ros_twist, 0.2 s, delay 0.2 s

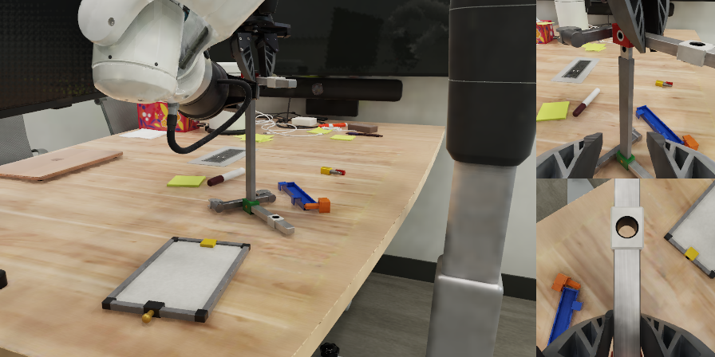R 357 181 250, -23 18 -96, 61 79 0, 16. L 351 313 216, 16 -92 -34, -98 -18 0, 30. Camera 28 880 294, 39 -88 -27, -91 -40 0

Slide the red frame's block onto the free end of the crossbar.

right_twist: {linear: {x: 0.000, y: 0.000, z: -0.018}, angular: {x: -0.02, y: -0.01, z: 0.00}}
right_gripper: {position: 0.000}
left_twist: {linear: {x: 0.000, y: 0.000, z: 0.000}, angular: {x: 0.00, y: 0.00, z: 0.00}}
left_gripper: {position: 0.031}
